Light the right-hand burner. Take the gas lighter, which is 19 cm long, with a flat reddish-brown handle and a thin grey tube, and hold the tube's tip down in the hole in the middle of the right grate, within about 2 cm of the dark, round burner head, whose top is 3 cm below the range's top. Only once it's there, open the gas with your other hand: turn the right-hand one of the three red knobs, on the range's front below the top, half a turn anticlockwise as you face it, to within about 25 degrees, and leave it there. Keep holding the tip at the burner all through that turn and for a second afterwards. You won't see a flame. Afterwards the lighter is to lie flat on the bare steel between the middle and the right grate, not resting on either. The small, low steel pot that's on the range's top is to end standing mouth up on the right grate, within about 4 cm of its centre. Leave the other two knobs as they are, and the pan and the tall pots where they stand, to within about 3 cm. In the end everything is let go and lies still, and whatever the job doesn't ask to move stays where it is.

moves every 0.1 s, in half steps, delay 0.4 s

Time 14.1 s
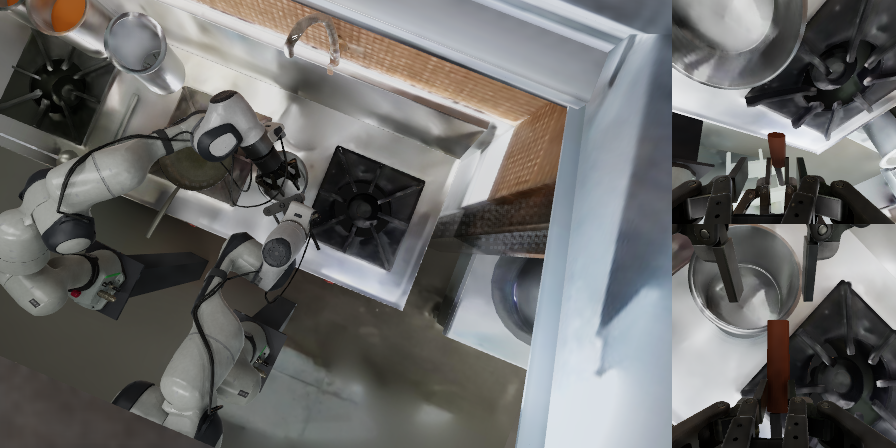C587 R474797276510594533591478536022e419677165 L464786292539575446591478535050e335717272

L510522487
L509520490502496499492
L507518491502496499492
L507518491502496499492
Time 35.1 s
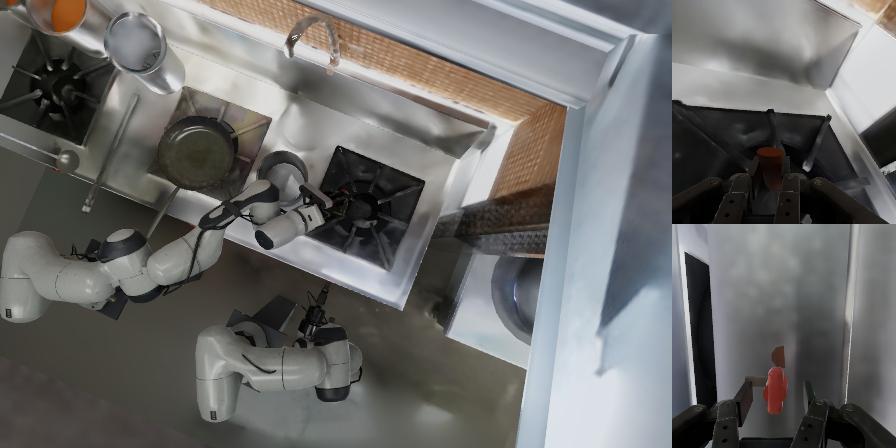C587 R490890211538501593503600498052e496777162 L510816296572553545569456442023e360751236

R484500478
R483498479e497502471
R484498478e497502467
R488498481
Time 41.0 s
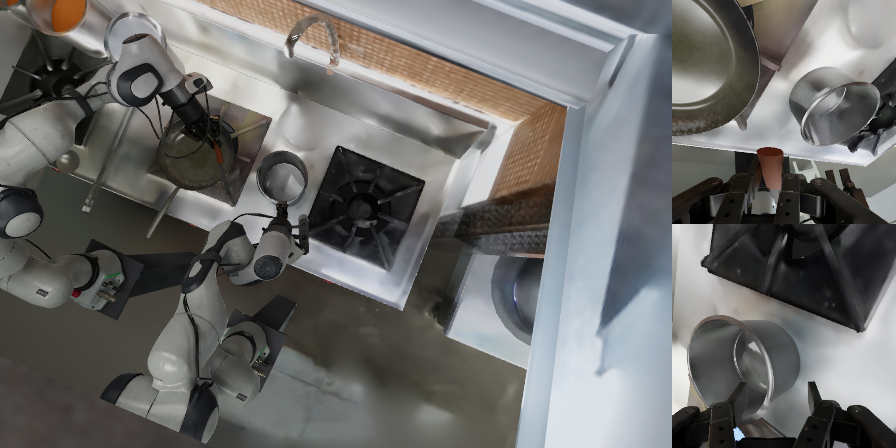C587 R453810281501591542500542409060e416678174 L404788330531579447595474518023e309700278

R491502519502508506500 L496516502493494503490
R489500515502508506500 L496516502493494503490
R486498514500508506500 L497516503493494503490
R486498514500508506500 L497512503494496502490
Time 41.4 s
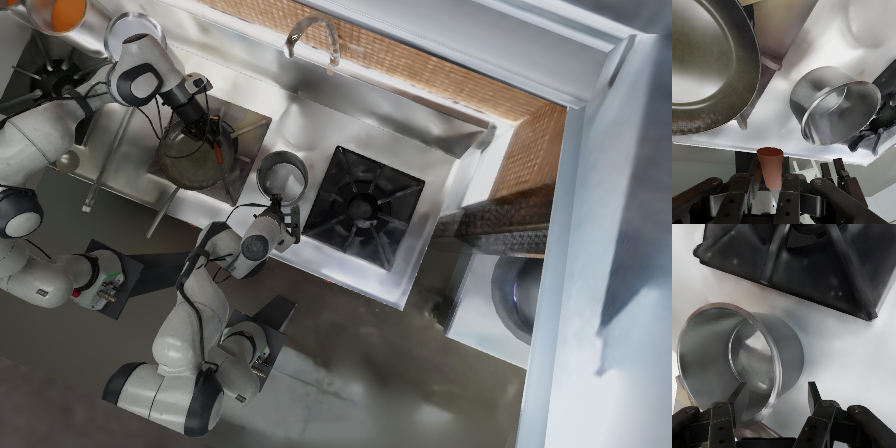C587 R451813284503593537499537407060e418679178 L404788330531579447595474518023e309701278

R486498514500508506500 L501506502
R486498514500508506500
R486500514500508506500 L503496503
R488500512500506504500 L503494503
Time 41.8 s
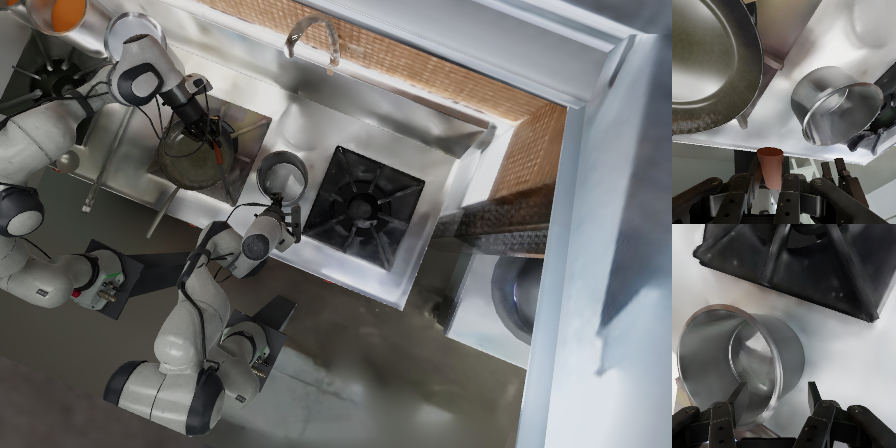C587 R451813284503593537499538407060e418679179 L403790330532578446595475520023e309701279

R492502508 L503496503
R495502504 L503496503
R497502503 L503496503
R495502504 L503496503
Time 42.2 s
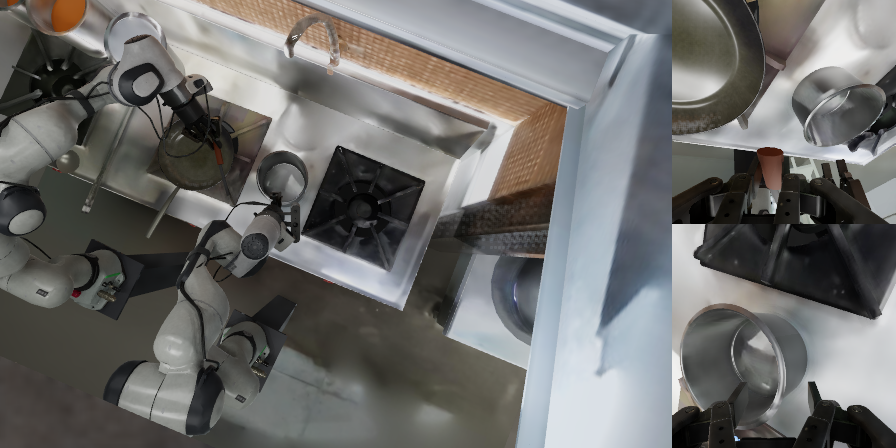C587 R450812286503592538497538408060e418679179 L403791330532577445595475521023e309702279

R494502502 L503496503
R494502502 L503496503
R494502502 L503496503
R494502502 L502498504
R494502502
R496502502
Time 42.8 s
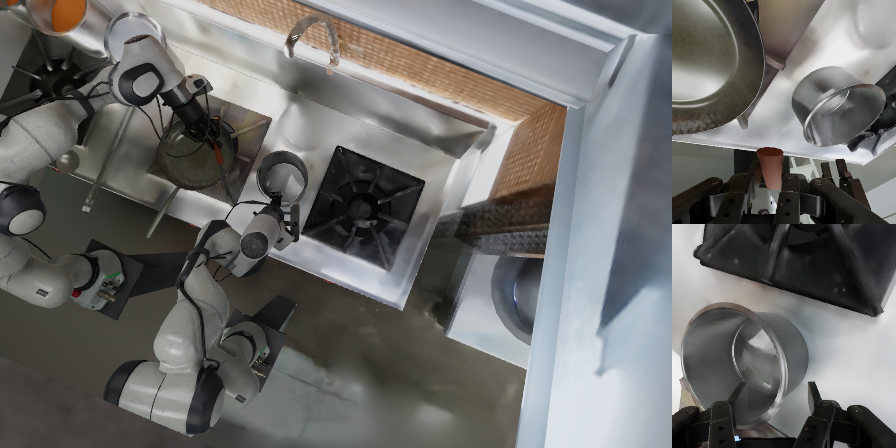C587 R450812286503593538496538408060e418679179 L403790330532577445595475521023e309702279

hold
hold
hold
hold
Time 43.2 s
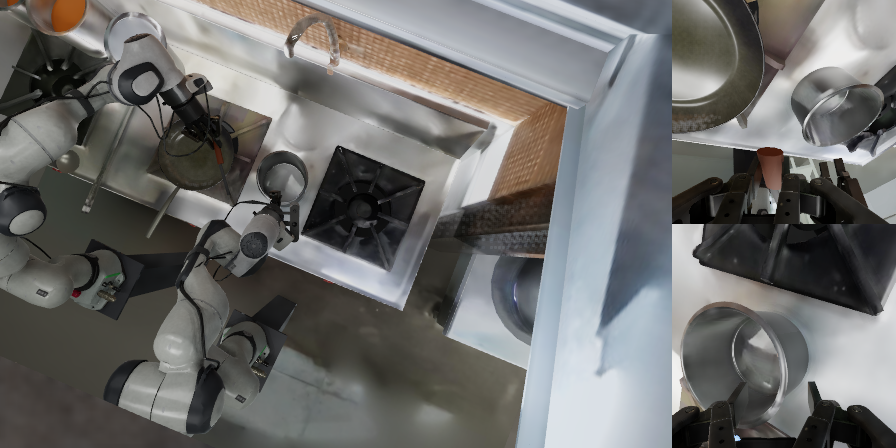C587 R450812286503593538496538408060e418679179 L403790330532577445595476521023e309702279

hold
hold
hold
R499510503500500500494
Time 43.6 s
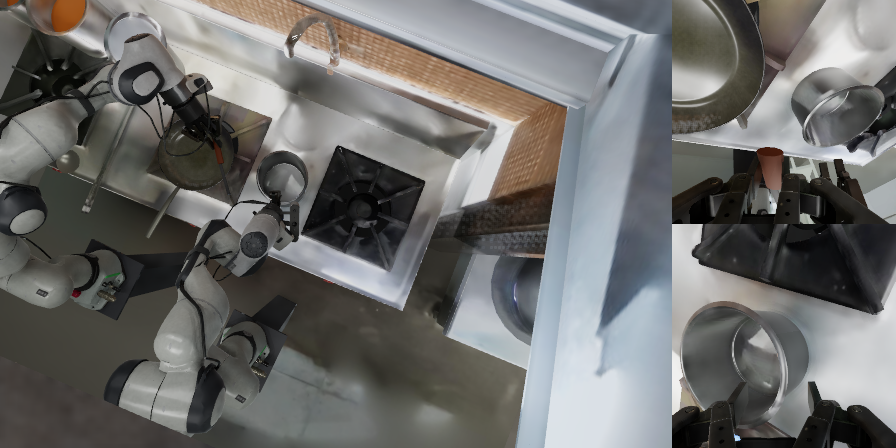C587 R450812286503593538495538408060e419679179 L403790330532577445595476521023e309702279

R500520506500500500494
R501542513500500500494
R502560521
R504570526504500498491
R504576531504498498492
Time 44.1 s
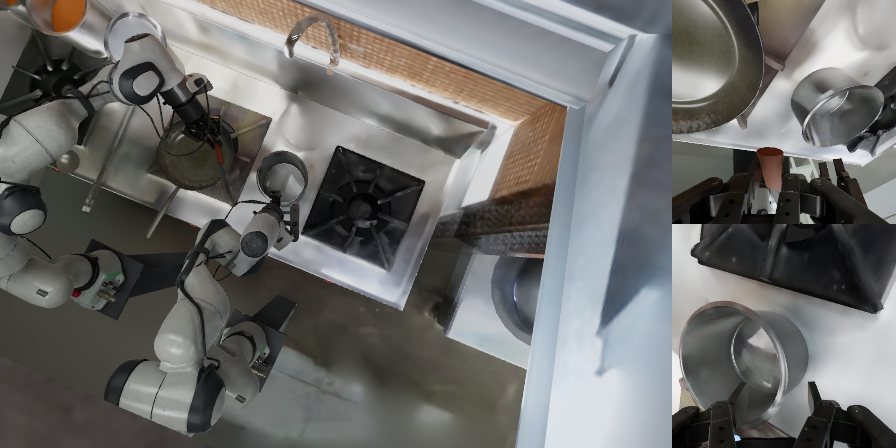C587 R450813286502593537495537407055e419679181 L403790330532577445595476521023e309702279

R504562526504498498492
R507548523
R508526514
R508508508
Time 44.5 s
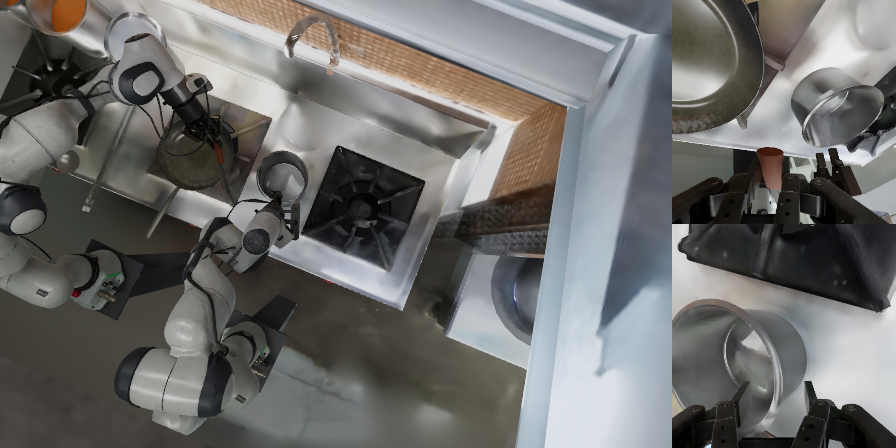C587 R449821288502593537494537407046e424682187 L403790330532577445595476521023e309702279

R508498503503498497460
R506494500503498497460
R506494498503498497460
R505496496503498497470
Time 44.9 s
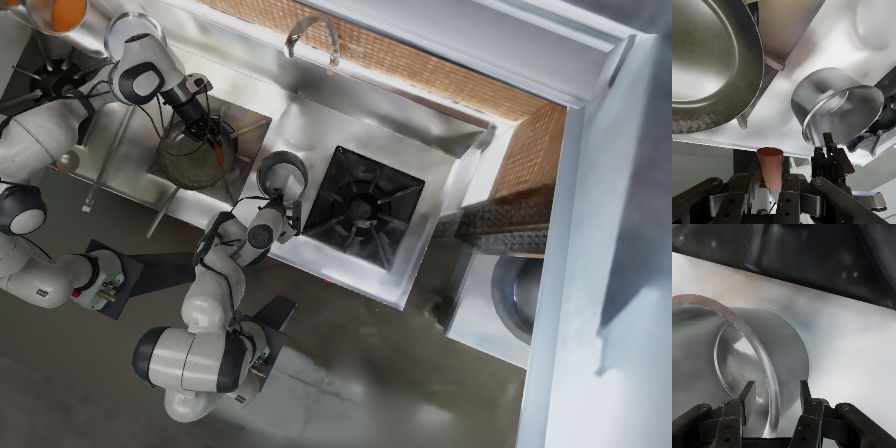C587 R449828291501593537494537407046e428685195 L403790330532577445595476521023e309702279

R504494494503498497483
R503496492500498496488
R506494493502498495488
R506494493502498495488
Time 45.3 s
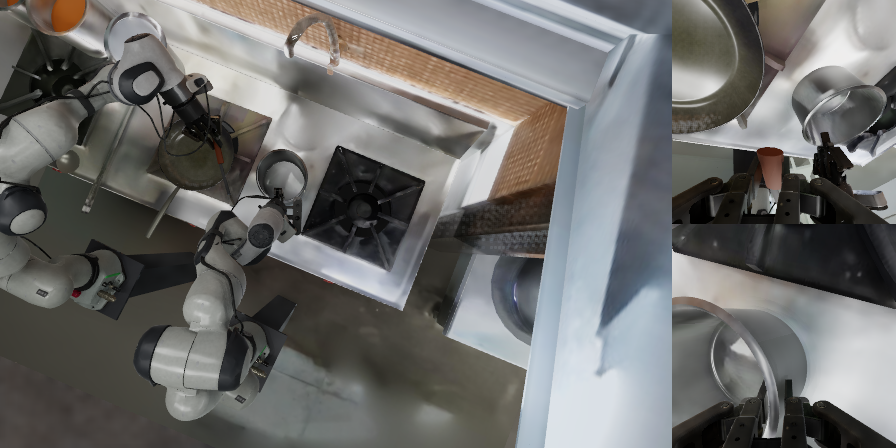C587 R449828292501593537494537407015e429685195 L403790330532577445595476521023e309702279

R506494493
R506494493
R506494493
R506494493
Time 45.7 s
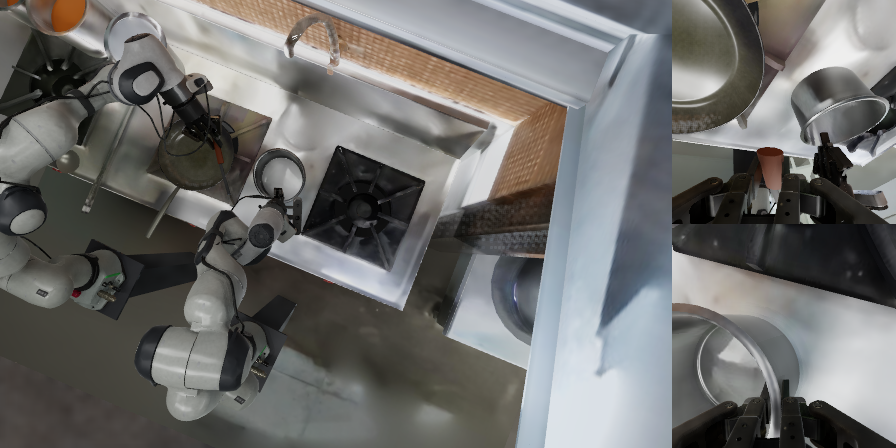C587 R449828292501593537494537407012e429685195 L403790330532577445595476521023e309702279

R506494493
R506494493
R504486494
R502478495
R500452496
R498426496
R496400495
R493380494
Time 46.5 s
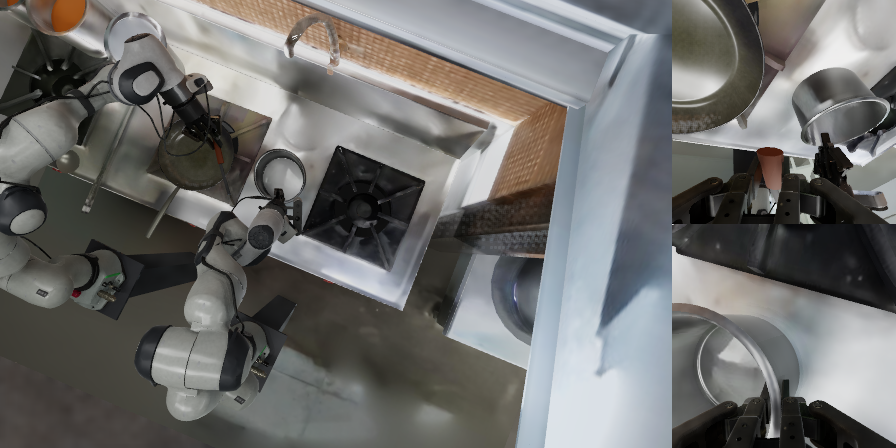C587 R450828291502593538495538408012e429685194 L403790330532577445595476521023e309702279

R492386490
R492402486
R494436485
R494464485
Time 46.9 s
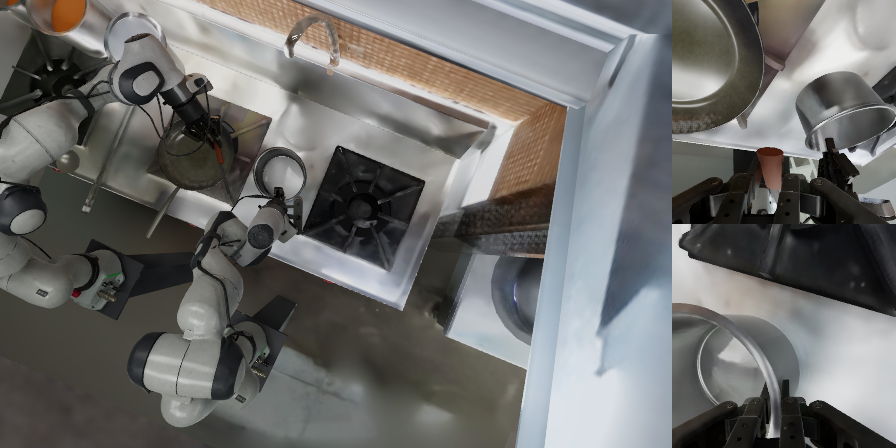C587 R451819292502592538496538408012e425683189 L403790330532577445595476521023e309702279

R497482488
R498490490
R498490494
R498488496
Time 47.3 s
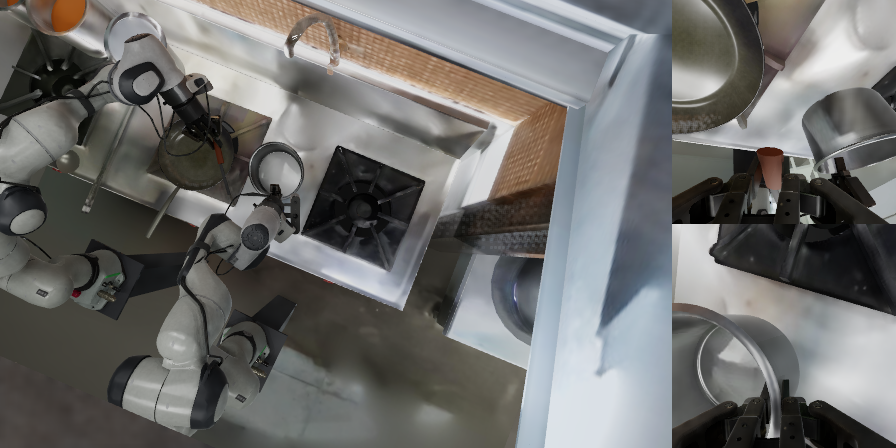C587 R450808292502592539497539408012e420679181 L403790330532577445595476521023e309702279

R497486497
R497486499
R497486499
R497486499
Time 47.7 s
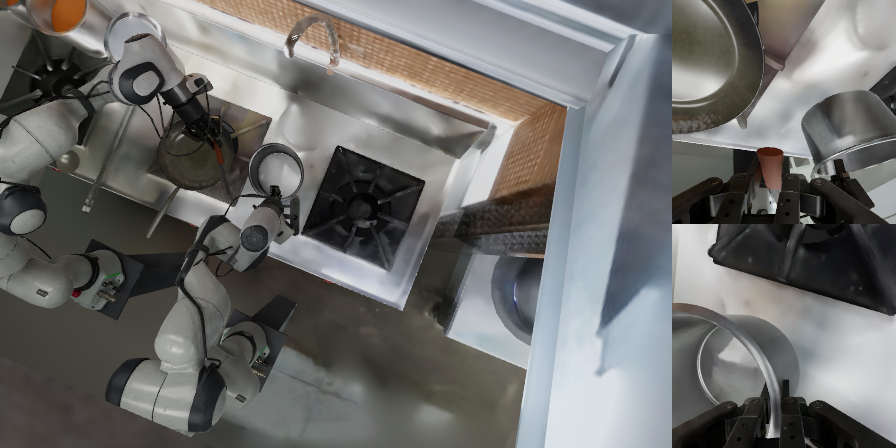C587 R450809291502592539497539408012e419679180 L403790330532577445595476521023e309702279

R499486498
R499486498
R497486499
R497486499
R497486499
R497486499
R503486497498504501490
R510484494496506502490
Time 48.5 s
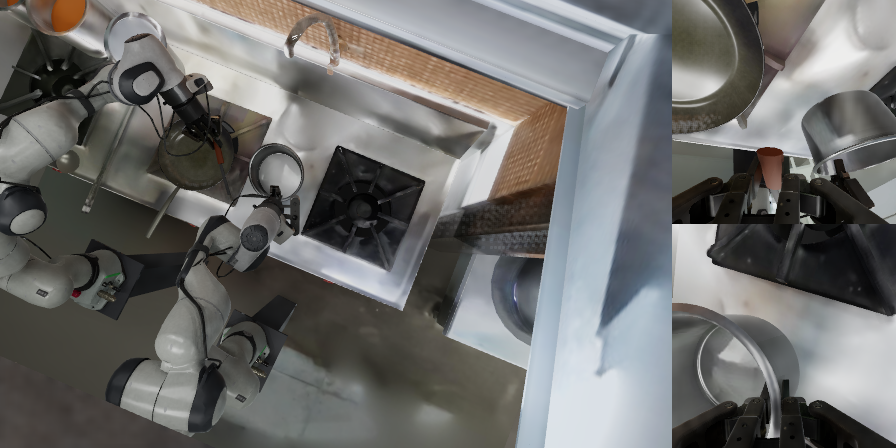C587 R450809291502592538496538408012e419679180 L403790330532577445595476521023e309702279

R530484488494512502490
R547482483494516502490
R574480475493520503490
R595480469493522503490
R618480461491526504490 L507506497
R632480458491528504490 L517512493
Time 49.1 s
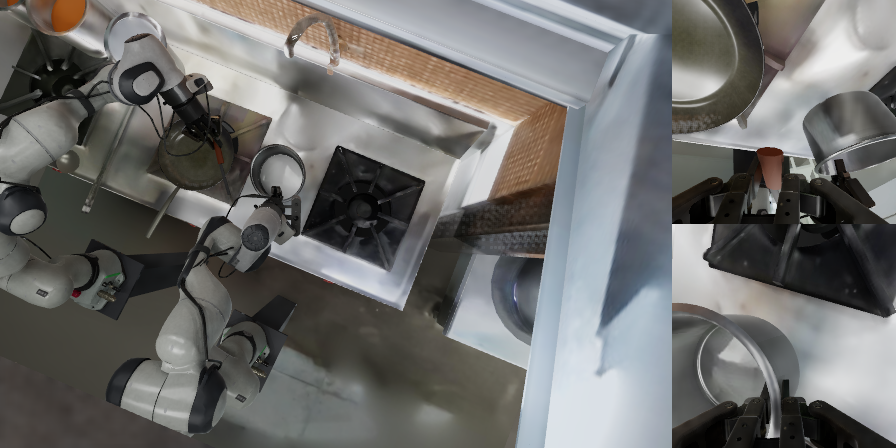C587 R453809289503593537493537407012e420679179 L403790330532577445595476521023e309702279

R640482457491528504490 L540528486
R643484458491528504490 L560544482
R642488460489528505490 L591570473
R641494463489528505490 L613588470
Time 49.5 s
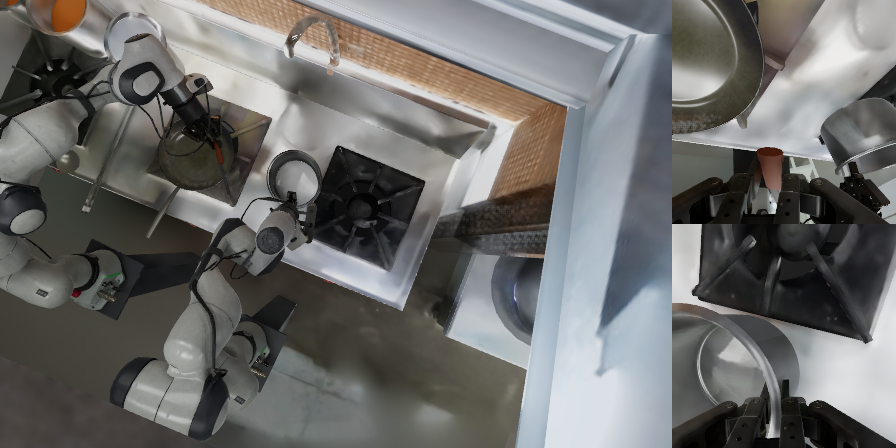C587 R466809284505594533485533407012e421679178 L403790330532577445595476521023e310702279

R635506470491524504490 L630598468
R632518473491522504490 L639602470
R619530478493518505490 L635608476
R610538482493516505490 L627612482
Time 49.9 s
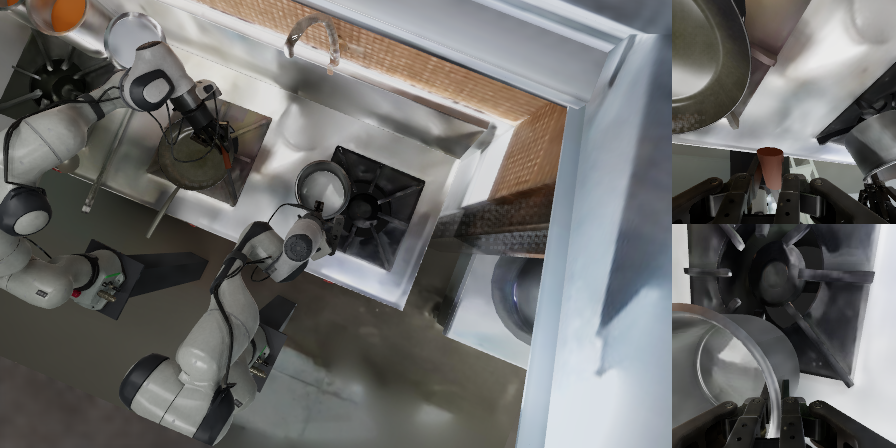C587 R489806274509596527471528409012e426679177 L412796325532577445595476521023e314706280

R590544488495510504490 L608618489
R577548492494504502490 L591620495
R559548497 L570618501
R548546501 L554614505
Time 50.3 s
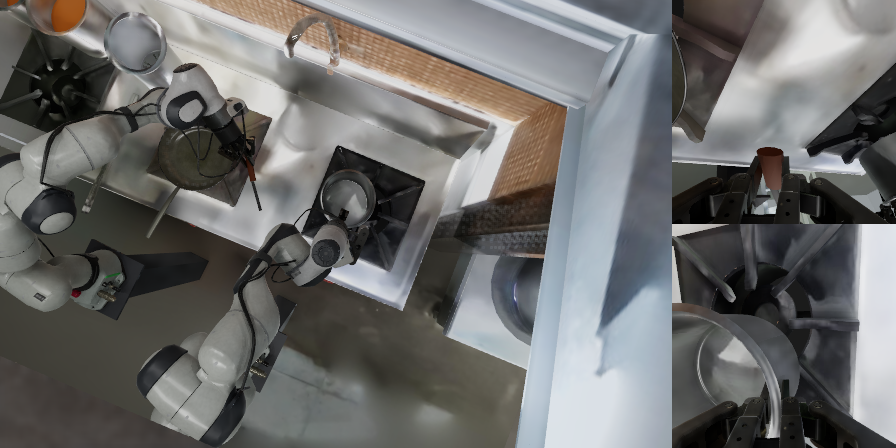C587 R506808268510597524461526412012e432681180 L430810318531577445595476520023e323716282

R537538506 L539600510
R530534509 L528588510
R524526510 L522572510
R521522509 L519560509
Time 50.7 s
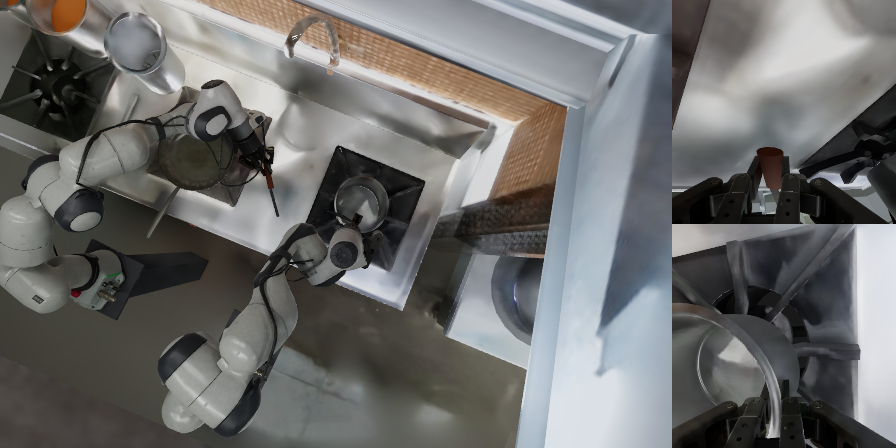C587 R514815265509597521458523412012e438683184 L439827315531577444595477521023e331728284

R521516509 L518548508
R519512509 L518540508
R519508509 L518532506506502498490
R518506508 L518528506506502498490
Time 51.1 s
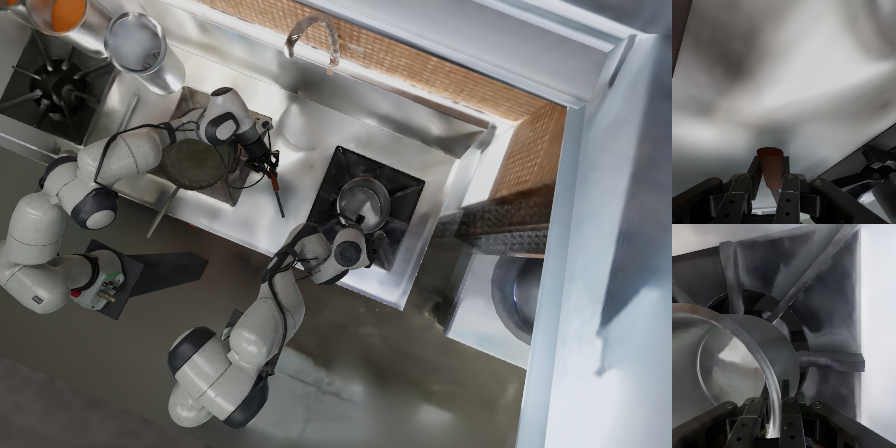C587 R515819265509597521458523412012e441685186 L441837315531577444595477522023e333736285

R518506508 L515524505506502498490
R518506508 L515520505506502498490
R518506508 L515518505506502498490
R518506508 L515518505506502498490
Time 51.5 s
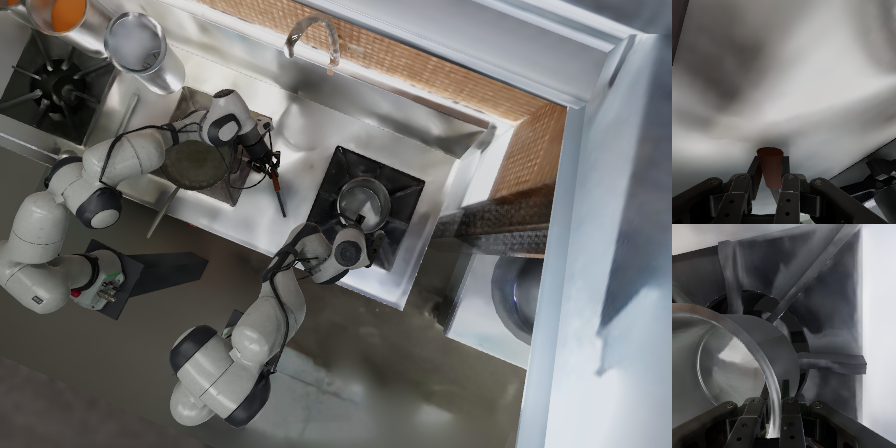C587 R515820265509597521458523412012e442685187 L441841315532577444595478523023e334738286

R516508506 L515518505506502498490
R510508504 L512518504
R505508502 L508516503
R500508500 L506514504
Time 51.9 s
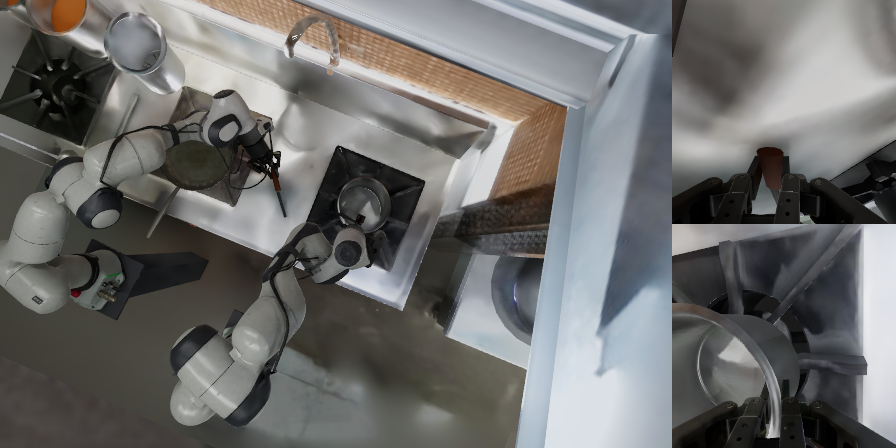C587 R516820266510597521459523412012e442686187 L441841316532577444595477523023e334739286

R499508498 L504512505
R499508498 L504510505
R499508498 L504508505
R499508498 L503508503
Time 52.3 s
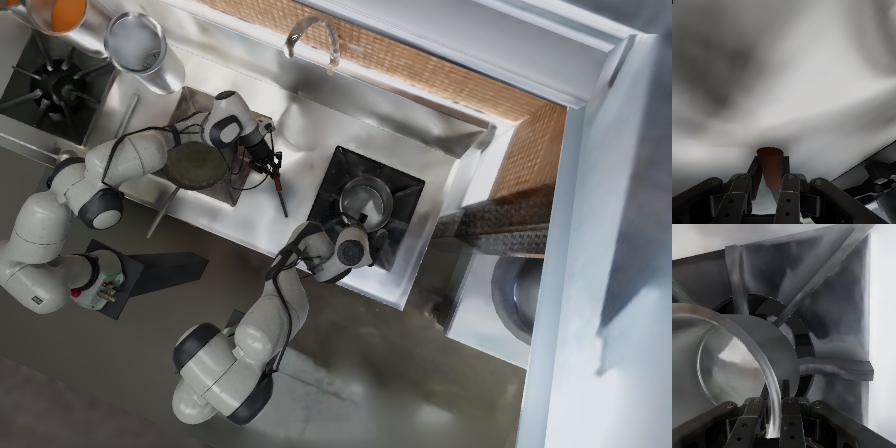C587 R518820267510597521459524412012e443686188 L442842316532577445595477523023e334740286

R499508498 L503508503
R499508498 L503508503
R499506498 L503508503
R499506498 L503508503
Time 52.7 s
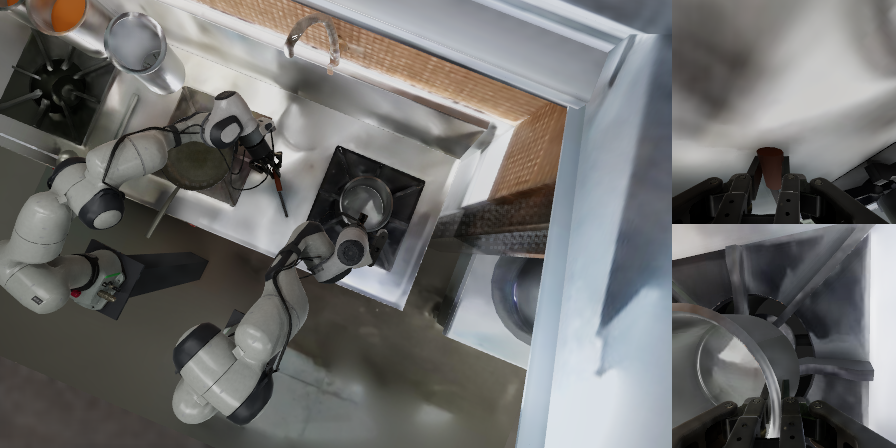C587 R518820267510597521459524412012e443686188 L443842316532577445594476523023e335740286

R499506498 L502508504
R499506498 L502508504
R499506498 L501508502
R499506498 L501508502
R499506498 L501506502
R499506498 L502506504
R499506498 L502506504
R499506498 L502506504
R499506498 L501506502
R499506498 L501506502
R499506498 L501506502
R499506498 L501504502
R499506498 L501504502
R499506498 L499504503
R499506498 L501504502
